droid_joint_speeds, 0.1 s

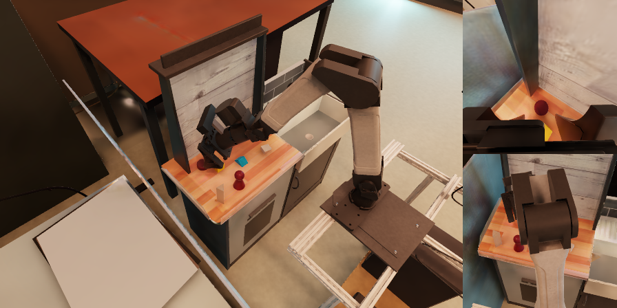R joints 24 112 53 18 -9 -8, 406 207 55, 62 46 -64, 59 -81 0, 67. Camera -52 532 735, 48 -43 -76, -67 -74 0

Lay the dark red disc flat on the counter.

[-0.01, 0.00, 0.01, 0.00, 0.00, 0.00, 0.10]
